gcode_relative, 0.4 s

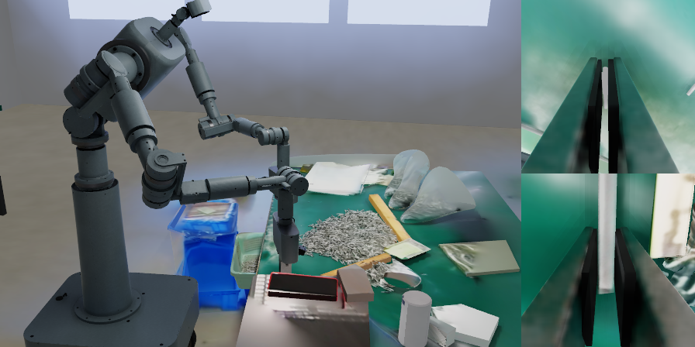R 502 -425 14, 1 -1 -100, 25 -97 1, 9. L 471 -31 12, 1 -1 -100, 50 -87 1, 3. Camera 570 -1776 821, -9 93 -34, 99 10 0

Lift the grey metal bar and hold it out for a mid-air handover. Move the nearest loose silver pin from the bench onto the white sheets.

T1 G91 G1 X-2.4 Y11.2 Z37.2 A-0.2 B0.5 C-0.3 S0.0
T2 G91 G1 X0.8 Y13.3 Z27.5 A0.1 B0.1 C-0.2 S0.0
